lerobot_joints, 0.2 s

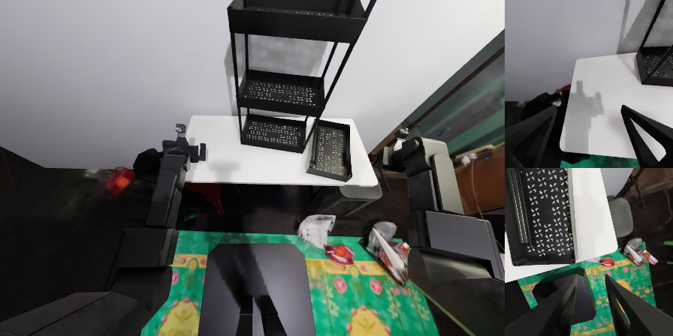R joints -12 27 -12 -78 -23 0 81, 526 -464 162, 25 -7 -97, -28 -96 0, 42. L joints 7 -10 -1 86 0 1 -34, 615 278 176, 85 10 -52, 2 -99 -16, 99. Torso joints 21. Base. Camera 218 26 685, 50 0 -87, 0 -100 0
{"right_j1.pos": -12.3, "right_j2.pos": 27.1, "right_j3.pos": -11.9, "right_j4.pos": -77.8, "right_j5.pos": -23.4, "right_j6.pos": -0.1, "right_j7.pos": 81.3, "right_grip.pos": 42, "left_j1.pos": 6.6, "left_j2.pos": -9.5, "left_j3.pos": -0.7, "left_j4.pos": 85.5, "left_j5.pos": 0.3, "left_j6.pos": 0.7, "left_j7.pos": -34.0, "left_grip.pos": 99, "t1.pos": 21.1, "forward.pos": 0.0, "left.pos": 0.0, "turn_left.pos": 0.0}

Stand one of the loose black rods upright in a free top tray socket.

{"right_j1.pos": -12.2, "right_j2.pos": 27.1, "right_j3.pos": -11.9, "right_j4.pos": -77.8, "right_j5.pos": -23.4, "right_j6.pos": 0.0, "right_j7.pos": 81.3, "right_grip.pos": 42, "left_j1.pos": 6.6, "left_j2.pos": -9.5, "left_j3.pos": -0.7, "left_j4.pos": 85.5, "left_j5.pos": 0.3, "left_j6.pos": 0.7, "left_j7.pos": -34.0, "left_grip.pos": 99, "t1.pos": 21.1, "forward.pos": 9.7, "left.pos": 2.7, "turn_left.pos": 0.1}
